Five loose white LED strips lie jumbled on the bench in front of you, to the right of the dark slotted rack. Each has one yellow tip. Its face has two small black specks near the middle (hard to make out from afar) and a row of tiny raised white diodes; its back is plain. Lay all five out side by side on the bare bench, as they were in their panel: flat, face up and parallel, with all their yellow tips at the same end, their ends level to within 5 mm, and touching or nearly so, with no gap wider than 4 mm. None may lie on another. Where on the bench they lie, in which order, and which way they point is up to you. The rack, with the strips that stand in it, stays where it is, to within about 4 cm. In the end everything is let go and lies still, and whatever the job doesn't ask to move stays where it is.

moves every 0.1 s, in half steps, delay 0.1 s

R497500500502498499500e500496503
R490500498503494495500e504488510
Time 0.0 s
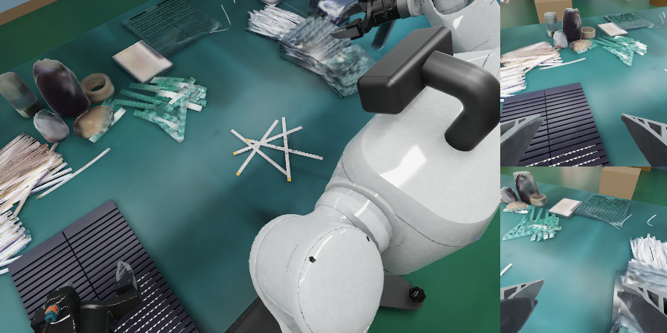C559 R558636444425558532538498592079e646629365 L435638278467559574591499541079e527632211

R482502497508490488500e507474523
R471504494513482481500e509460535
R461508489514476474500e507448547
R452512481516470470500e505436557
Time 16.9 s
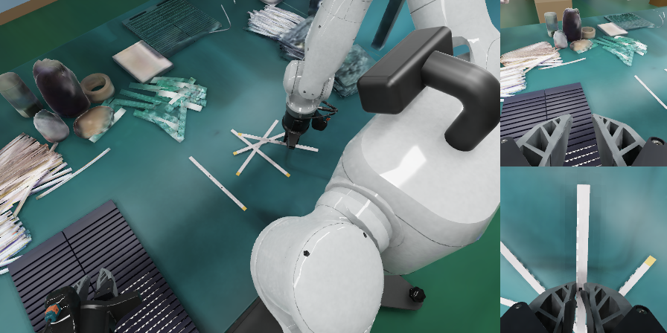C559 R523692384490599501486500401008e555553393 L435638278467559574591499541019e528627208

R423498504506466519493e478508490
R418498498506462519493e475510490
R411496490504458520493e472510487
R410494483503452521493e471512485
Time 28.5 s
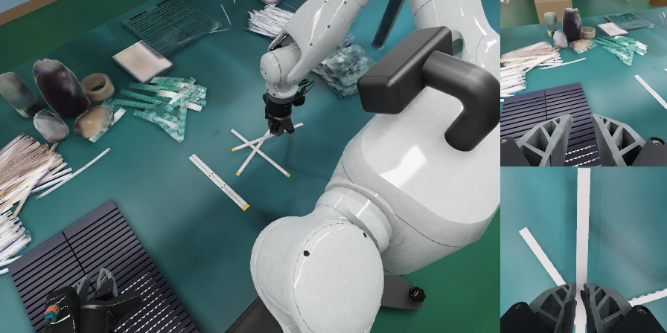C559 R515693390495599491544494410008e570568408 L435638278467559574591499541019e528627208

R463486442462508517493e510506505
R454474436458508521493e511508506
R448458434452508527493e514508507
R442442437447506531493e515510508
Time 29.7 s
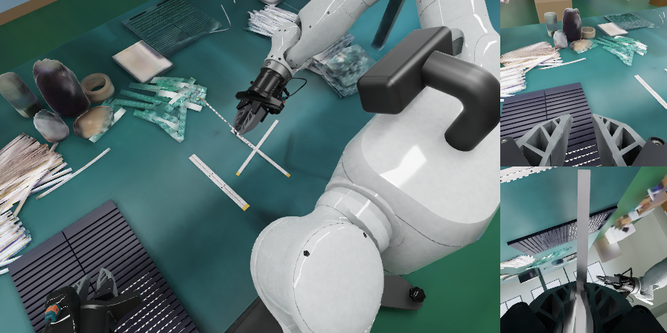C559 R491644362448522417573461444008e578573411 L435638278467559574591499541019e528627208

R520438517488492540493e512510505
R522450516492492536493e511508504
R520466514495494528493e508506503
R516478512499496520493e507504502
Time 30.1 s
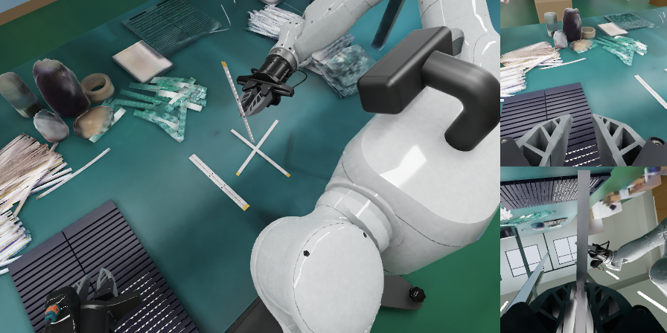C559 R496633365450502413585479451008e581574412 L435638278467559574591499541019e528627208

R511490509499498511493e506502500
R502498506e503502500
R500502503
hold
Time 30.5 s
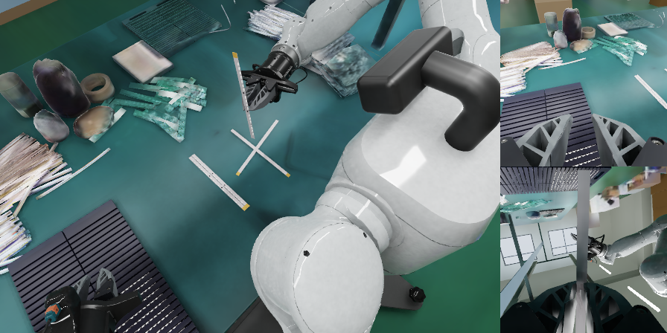C559 R497631365451500413586482452008e581575412 L435638278467559574591499541019e528627208

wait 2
L499498508501502502500e496498498
L501492531502512506500e482496495
L506486564505524509500e462490491
L512478593508534512500e444484488
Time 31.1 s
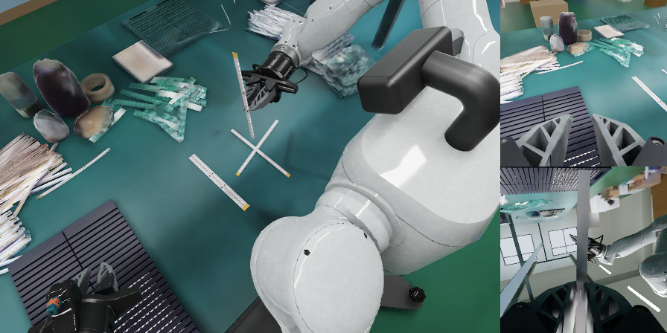C559 R497631366451500413586483452008e581575412 L435637285471556578594502534019e523625207

L524472618512542514500e427478487
L540466636515548514500e414470490
L559466648519552513500e404464494
L580464651524554509500e398458502
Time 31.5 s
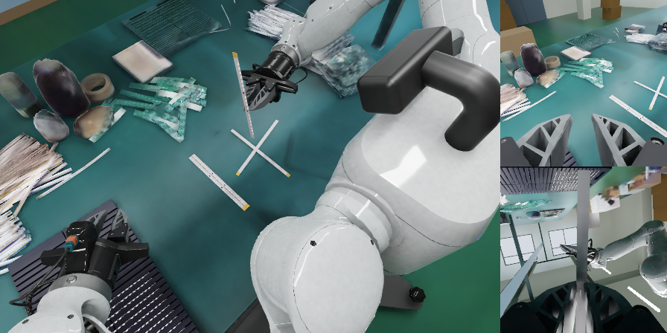C559 R497631366451500413586483452008e581575412 L442629312493544590599511502019e507619206

L598466645525552502500e393452512
L610468635526550496500e391446521
L619472620523546487500e390440533
L620478603521540482500e395438544
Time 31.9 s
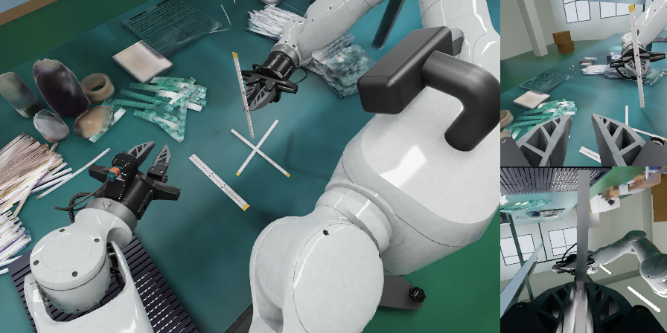C559 R497631366451500413586483452008e581575412 L463620340526525593595512470019e486609210

L615486585517534477500e405438552
L603496569512528474500e413438558
L586502558507520472500e424440565
L571510547502512472500e436446564
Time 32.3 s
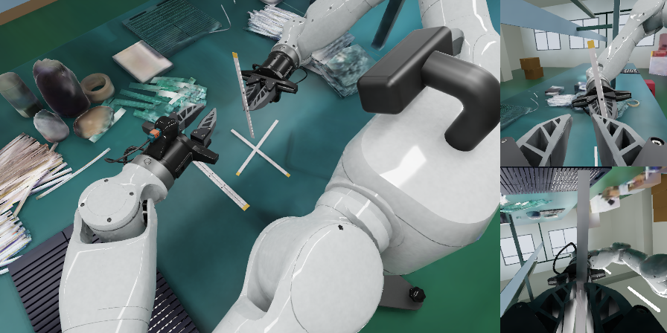C559 R497631366451500413586483452008e581575412 L484617356547507588588501453019e468596221

L556518539499506474500e448452562
L541520528496502480500e460456557
L528522520494500484500e470464548
L519518515495500488500e479474537
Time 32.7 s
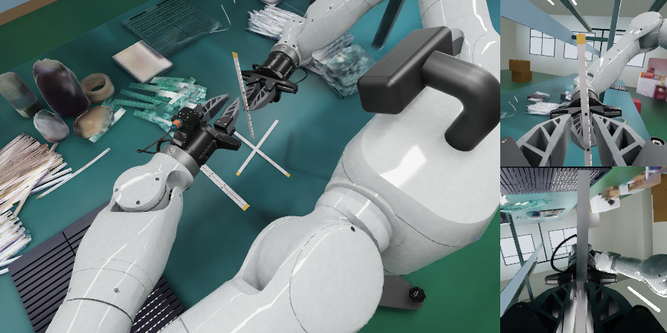C559 R497631366451500413586483452008e581575412 L492620362549500587586486451019e459588232

L511512509496500493500e489486523
L503506503e495496510
hold
hold
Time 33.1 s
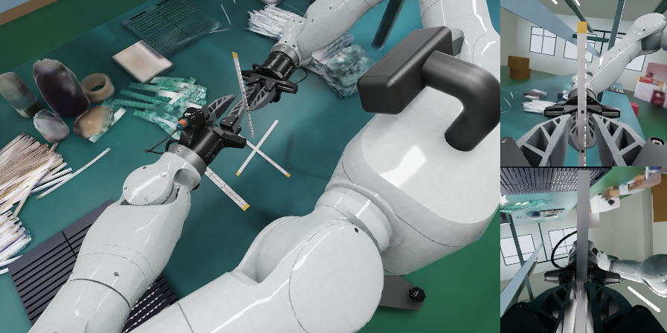C559 R497631366451500413586483452008e581575412 L494621363549500587586483451019e456585236

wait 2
L504498507
L506498513
L510496515
L511496512
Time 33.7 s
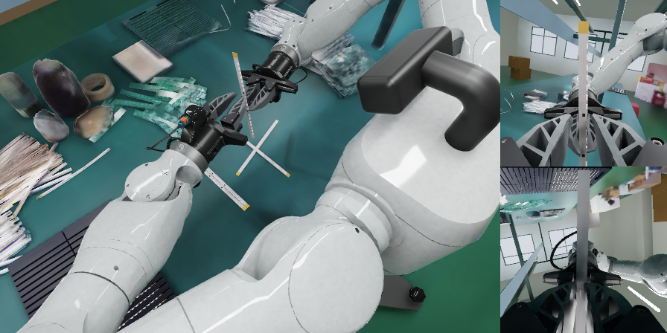C559 R497631366451500413586483452008e581575412 L495621365549500587586483452019e455584238

L509496511
Re511508504 L507498508
Re513508502 L505498506
L505500506
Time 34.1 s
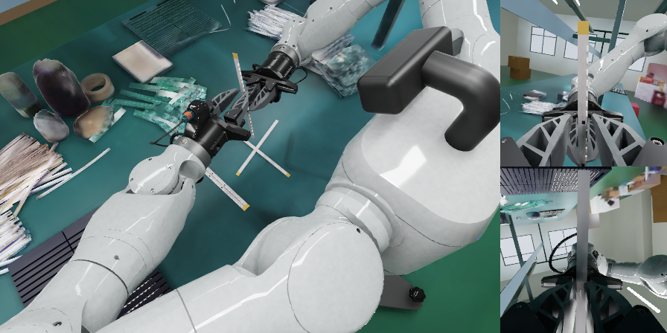C559 R497631366451500413586483452008e582575412 L496620367549500587586483452019e454583240

L504500505503500500481
L501500502500500500481
L500502500500500500492
L502500499500500500493
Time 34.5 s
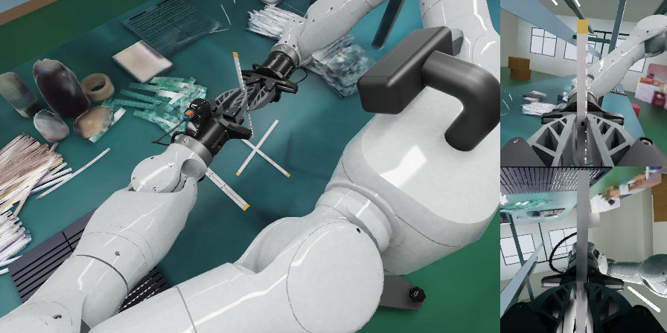C559 R497631366451500413586483452008e582576413 L496620368549500587586483452008e454582241

L502500499500500500493
R500500500500500500514
R500498500500500500511 L502498499
R504490507500500500508 L496490493
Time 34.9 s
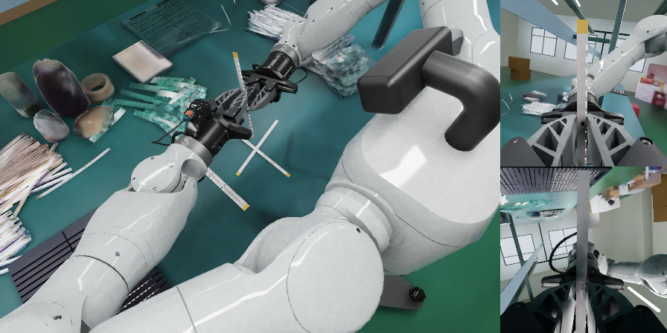C559 R497631366451500413586483452018e583576413 L496620368549500587586483452008e454583240

R509480513 L494480487
R510476518 L491476484
R506484510 L494482490
R504494505 L497492497
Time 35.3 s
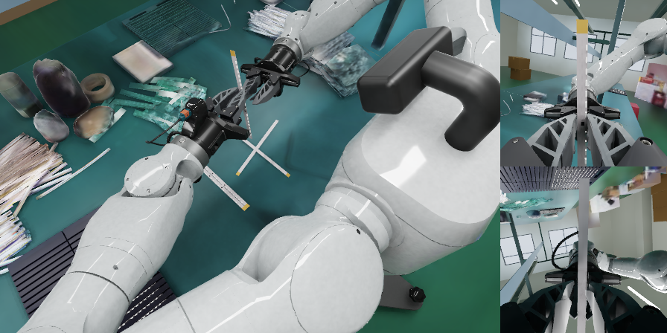C559 R498628368451500413586483452018e585575412 L495617365549500587586483452008e456584236

hold
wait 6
L504506499500502503493e498498504
L513522499496508511493e493490514
L524548500490514522493e487478530
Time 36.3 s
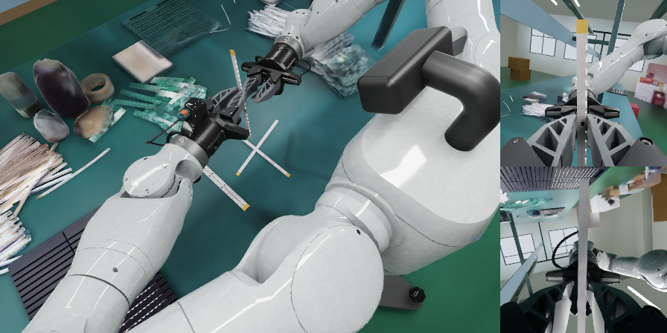C559 R499628368451500413586483452018e586574412 L496618365551502586585485450008e456583238

L533574498487520533493e483468547
L536594492485528543493e480460563
L535612485483534550493e481454578
L528626478481538557493e484450591
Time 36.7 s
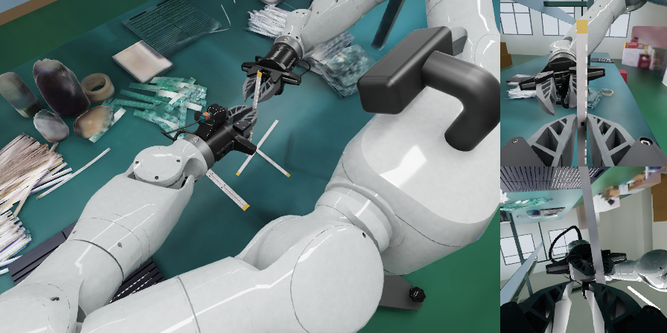C559 R499628368451500413586483452018e586574412 L504636363563527573575503434008e453575250

L518634469480544563493e491448601
L503636460483550566493e500448612
L484634455484556567493e511452618
L468628454486560569493e521456620
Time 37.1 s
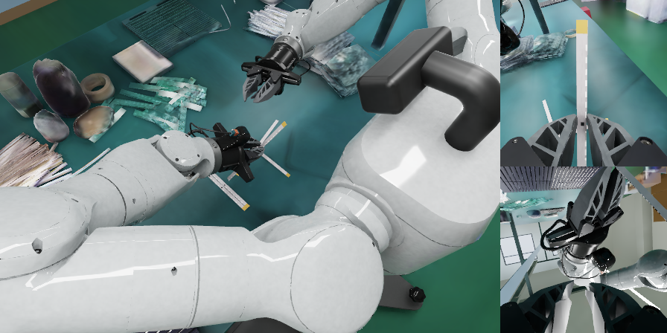C559 R499628368451500413586483452018e586574412 L506664354562565544539522411008e453565271

L452614457487562567493e532462621
L440600465490564565493e542468617
L431584476495564561493e551476612
L430568487495564555493e556482603
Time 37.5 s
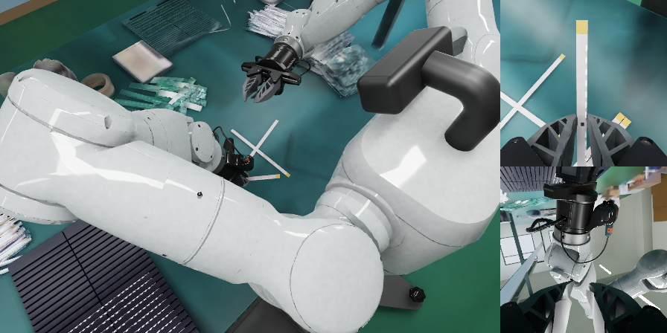C559 R499628368451500413586483452018e586574412 L495685347538592514483522404008e460559294

L432552496495560549493e558488593
L439538509496556544493e557494580
L448528514498550537493e554498567
L459518517498542528493e546500553
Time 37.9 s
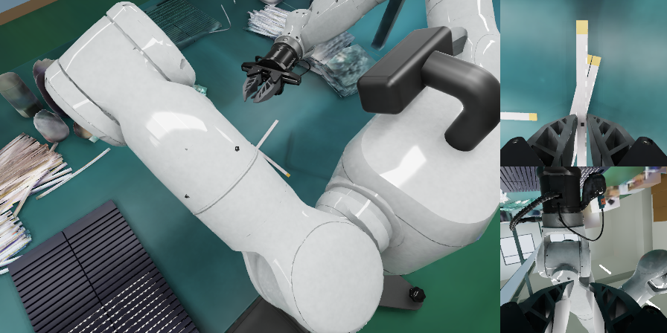C559 R499628368451500413586483452018e586574412 L482693347510600501441507420008e471556311

L469512514499530520493e535502536
L482508510499518511493e520502523
L494504505500506506493e508502509
L498502504
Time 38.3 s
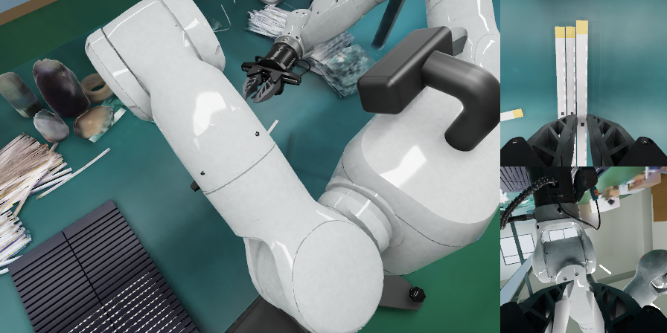C559 R499628368451500413586483452018e586574412 L478695348500600500430500429008e476557317

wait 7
L500502500
L500506500
L502508499
L502508499
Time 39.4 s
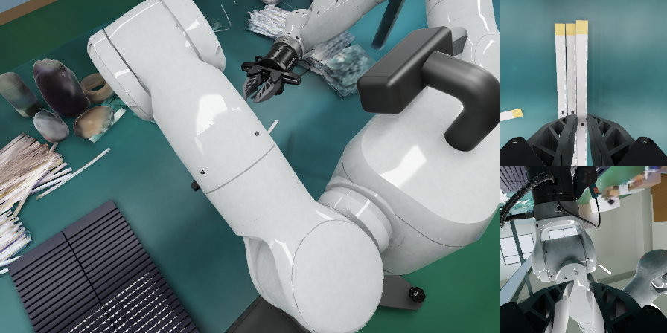C559 R499628368451500413586483452018e586574412 L478696349500600500430500429008e476557317

L502506499
L499506498
L499506498
L499508498
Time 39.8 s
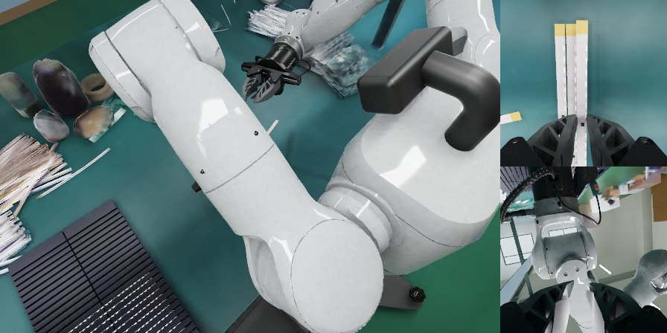C559 R499628368451500413586483452018e586574412 L479697349500600500430500429008e476558318

L499508498
L499506498
L499506498
L500506500
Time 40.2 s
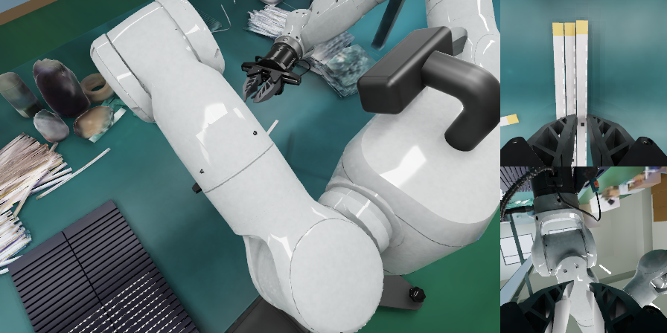C559 R499628368451500413586483452018e586574412 L479698349500600500430500429008e476559318

L500506497
L499506498
L499504498
hold
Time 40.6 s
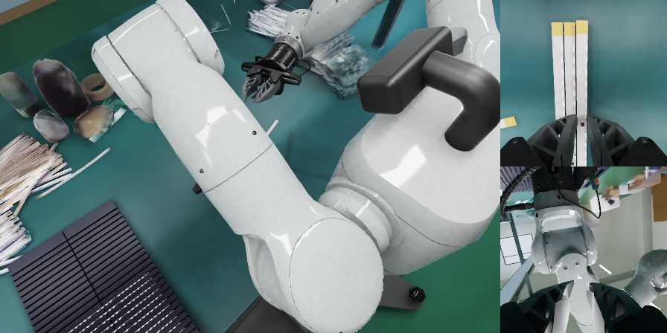C559 R499628368451500413586483452018e586574412 L479699348500600500430500429008e476560319

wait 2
L500500500500500500514
L500500500499500498511
L500500500500500500508
hold
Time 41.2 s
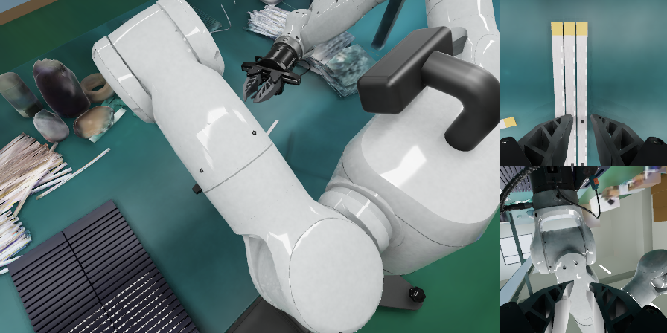C559 R499628368451500413586483452018e586574412 L479699349500600500430500429018e476560319

hold
hold
L502488499
L500476500
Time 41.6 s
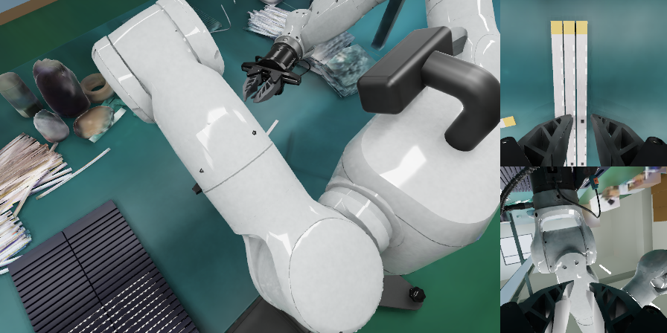C559 R499628368451500413586483452018e586574412 L479699348500600500430500429018e476559318

L498468501
L500472500
L501484502
L501494502
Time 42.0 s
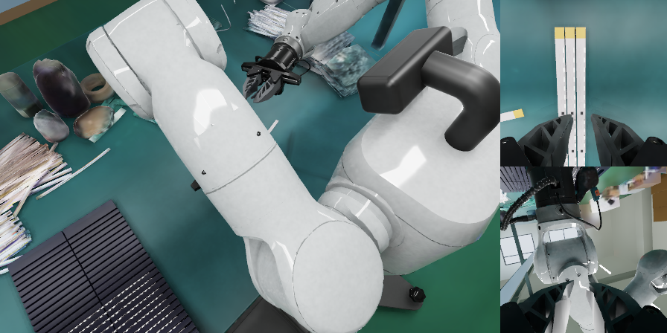C559 R499628368451500413586483452018e586574412 L479694348500600500430500429018e477556316

hold
hold
R492500499499502498500e497498500
R473498500496508493500e490494498
R448496501494516487500e478486496
